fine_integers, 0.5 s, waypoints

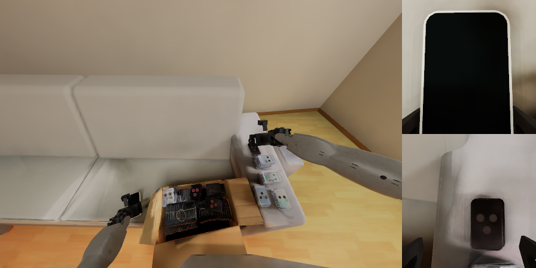R 626 -275 379, 56 7 -82, 12 -99 0, 89. L 340 493 33, 45 17 -87, 36 -93 0, 79. Base. Camera 158 59 971, 66 0 -75, 0 -100 0
62552,-27491,37901,-29605,-1765,-9222,8869,34016,49313,3327,-29057,-5473,-7531,7927,0,0,0

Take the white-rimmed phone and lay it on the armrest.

62552,-27507,37872,-29607,-1761,-9226,9000,34194,49666,5905,-28973,-5392,-7624,4544,-1,0,-2
